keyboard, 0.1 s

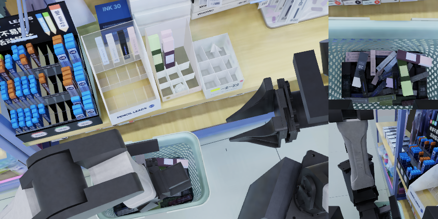R 117 579 193, -96 26 -9, -9 0 100, 31. L -43 944 148, -7 91 41, 98 -1 19, 20. Camera 775, 0 93 37, 100 0 0

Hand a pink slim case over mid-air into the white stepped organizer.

-
